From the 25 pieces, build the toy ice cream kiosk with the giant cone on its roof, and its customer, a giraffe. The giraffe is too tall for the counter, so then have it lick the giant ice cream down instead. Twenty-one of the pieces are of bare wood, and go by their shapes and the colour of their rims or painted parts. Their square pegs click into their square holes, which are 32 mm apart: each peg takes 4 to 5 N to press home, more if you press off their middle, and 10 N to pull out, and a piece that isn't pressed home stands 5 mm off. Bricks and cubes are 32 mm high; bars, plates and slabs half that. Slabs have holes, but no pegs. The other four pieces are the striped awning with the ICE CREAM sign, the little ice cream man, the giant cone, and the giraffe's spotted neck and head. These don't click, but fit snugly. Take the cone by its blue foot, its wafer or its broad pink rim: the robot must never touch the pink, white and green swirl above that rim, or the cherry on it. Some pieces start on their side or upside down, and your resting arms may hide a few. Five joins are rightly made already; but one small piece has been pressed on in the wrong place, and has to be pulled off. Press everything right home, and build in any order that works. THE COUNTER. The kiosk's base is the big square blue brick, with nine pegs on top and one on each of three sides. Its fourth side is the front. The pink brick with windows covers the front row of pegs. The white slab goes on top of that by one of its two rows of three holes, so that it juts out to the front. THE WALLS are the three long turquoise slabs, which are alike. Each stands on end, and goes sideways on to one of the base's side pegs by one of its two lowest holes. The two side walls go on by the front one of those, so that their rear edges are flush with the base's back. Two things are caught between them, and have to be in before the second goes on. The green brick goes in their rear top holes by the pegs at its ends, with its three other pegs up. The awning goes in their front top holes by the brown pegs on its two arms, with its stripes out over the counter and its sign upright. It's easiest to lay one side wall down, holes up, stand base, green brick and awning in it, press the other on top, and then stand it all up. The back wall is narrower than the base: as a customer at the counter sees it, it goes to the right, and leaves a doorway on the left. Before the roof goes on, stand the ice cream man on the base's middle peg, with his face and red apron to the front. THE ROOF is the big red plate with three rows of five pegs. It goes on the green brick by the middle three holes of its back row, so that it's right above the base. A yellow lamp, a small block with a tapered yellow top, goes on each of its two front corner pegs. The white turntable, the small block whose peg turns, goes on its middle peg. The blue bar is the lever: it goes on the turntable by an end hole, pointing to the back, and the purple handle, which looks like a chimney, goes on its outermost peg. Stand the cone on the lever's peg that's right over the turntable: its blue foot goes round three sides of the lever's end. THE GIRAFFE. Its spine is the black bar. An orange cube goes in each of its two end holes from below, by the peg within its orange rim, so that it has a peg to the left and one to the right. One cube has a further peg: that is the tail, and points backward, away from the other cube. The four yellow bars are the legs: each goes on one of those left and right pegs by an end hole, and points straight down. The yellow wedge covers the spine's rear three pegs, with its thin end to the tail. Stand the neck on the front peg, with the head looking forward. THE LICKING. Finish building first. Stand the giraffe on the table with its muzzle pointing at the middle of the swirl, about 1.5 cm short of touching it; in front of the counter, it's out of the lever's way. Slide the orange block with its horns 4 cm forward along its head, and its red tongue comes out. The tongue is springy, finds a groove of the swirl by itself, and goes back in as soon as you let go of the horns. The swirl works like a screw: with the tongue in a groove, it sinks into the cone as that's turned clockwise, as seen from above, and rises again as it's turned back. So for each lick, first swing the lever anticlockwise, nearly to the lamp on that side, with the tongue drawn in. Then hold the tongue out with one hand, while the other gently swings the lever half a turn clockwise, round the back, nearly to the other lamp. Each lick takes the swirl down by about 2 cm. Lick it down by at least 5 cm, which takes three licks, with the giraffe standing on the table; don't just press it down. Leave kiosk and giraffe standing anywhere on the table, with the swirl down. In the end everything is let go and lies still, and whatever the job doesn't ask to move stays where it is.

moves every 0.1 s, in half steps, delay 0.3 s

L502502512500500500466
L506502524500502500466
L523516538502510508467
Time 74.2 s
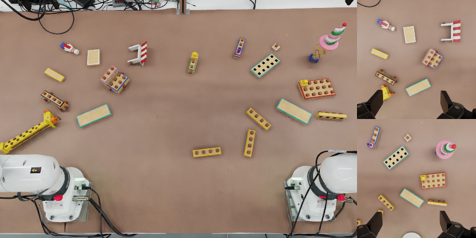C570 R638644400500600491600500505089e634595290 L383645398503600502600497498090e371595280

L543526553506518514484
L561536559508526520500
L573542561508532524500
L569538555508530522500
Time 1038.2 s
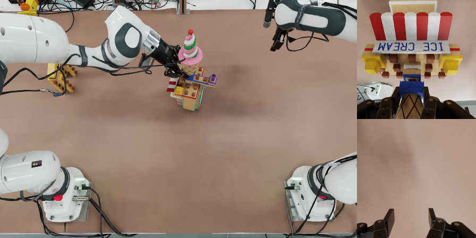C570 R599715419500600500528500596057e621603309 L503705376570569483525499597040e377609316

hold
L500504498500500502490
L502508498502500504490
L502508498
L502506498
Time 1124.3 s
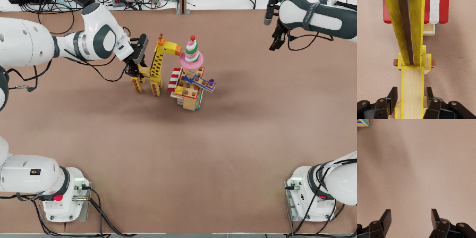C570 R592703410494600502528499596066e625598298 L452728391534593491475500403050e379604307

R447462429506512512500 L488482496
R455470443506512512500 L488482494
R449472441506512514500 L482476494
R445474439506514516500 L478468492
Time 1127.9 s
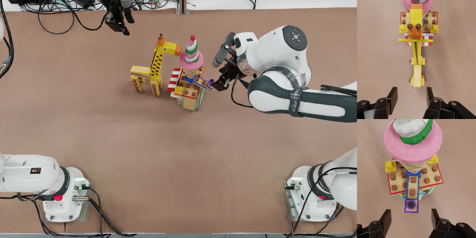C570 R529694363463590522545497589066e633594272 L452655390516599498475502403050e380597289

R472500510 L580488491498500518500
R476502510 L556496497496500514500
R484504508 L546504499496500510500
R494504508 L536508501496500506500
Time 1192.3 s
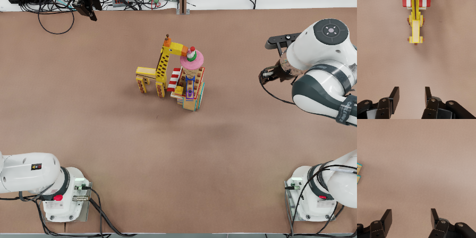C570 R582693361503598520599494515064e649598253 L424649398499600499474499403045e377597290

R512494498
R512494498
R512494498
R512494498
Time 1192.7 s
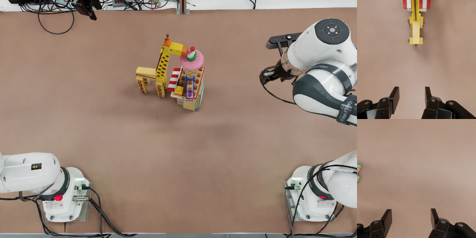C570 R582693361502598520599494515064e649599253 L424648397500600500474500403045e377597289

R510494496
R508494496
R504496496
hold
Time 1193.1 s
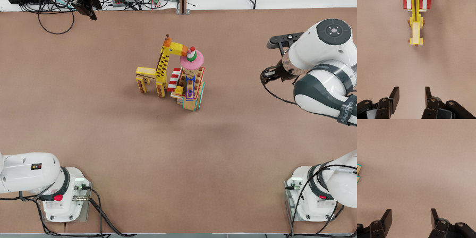C570 R583693361502598521599495515064e650599252 L424648397500600500474500403045e377597289

hold
hold
hold
hold
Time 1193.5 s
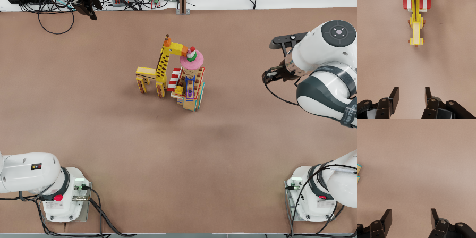C570 R584692360501597522599495515064e651600250 L424648397500600500474500403045e377597289

hold
hold
hold
hold
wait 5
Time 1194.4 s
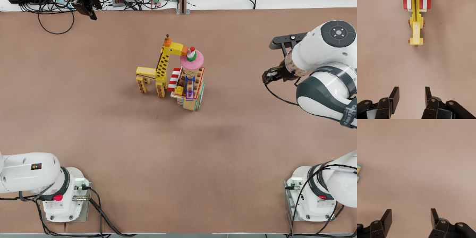C570 R584692360502597522599495515064e651600250 L424648397500600500474500403045e377597289

done
